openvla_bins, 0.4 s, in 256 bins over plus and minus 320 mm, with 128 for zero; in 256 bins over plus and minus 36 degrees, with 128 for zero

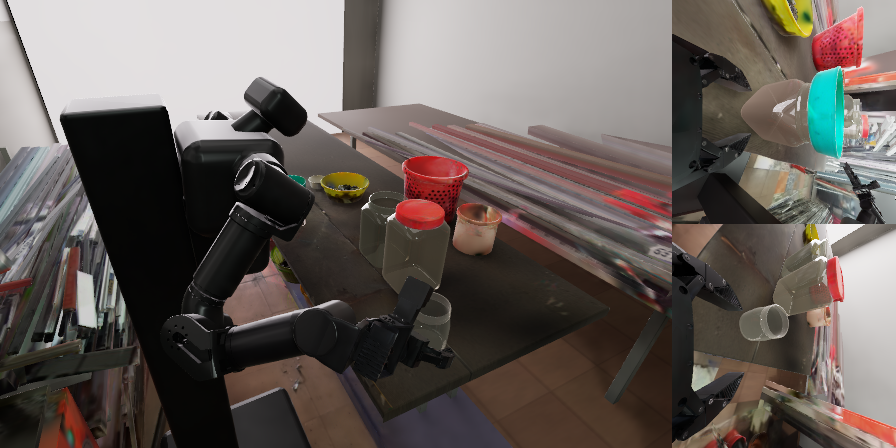R 200 254 816, 53 21 82, 74 35 -57, 103. L -246 -53 1576, 71 69 -17, -57 40 -72, 80. Camera 762, 1 -87 -50

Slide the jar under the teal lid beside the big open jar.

128 128 128 128 128 128 255 133 130 125 128 128 128 198
